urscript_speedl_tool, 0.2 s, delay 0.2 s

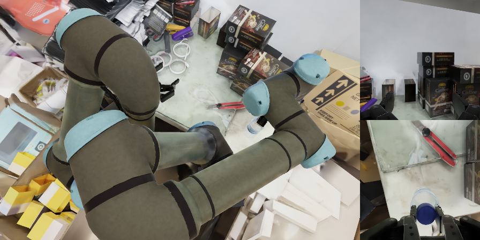R 309 713 295, 0 100 0, 65 0 76, 31. L -27 661 463, 73 1 68, 68 0 -73, 88. Camera 865, 1 93 38, 100 -1 0

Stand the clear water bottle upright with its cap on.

speedl(in_tool([0.002, -0.002, 0.010, 0.00, 0.00, 0.00]), a=5) # right
rq_move(255) # right
speedl(in_tool([0.000, 0.000, 0.000, 0.00, 0.00, 0.00]), a=5) # left
rq_move(1) # left
